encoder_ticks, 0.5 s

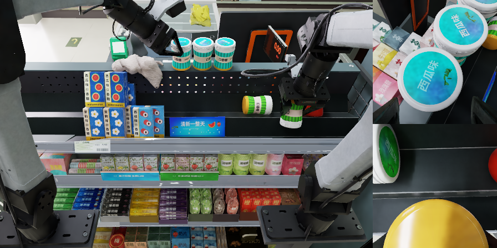R joints -5 80 55 -55 -1 -3, 263 -303 95, 18 -1 -98, -4 -100 0, 51. L joints -26 101 89 -40 25 24, 386 12 215, 32 -63 -71, -86 -50 5, 64. Camera -244 -3 551, 71 -3 -70, -3 -100 1
1987,2959,2671,1426,2042,2013,51,1750,3199,3065,1597,2331,2319,64

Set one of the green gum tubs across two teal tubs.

2173,2754,2598,1502,2093,2246,40,1775,3188,3125,1477,2422,2087,65
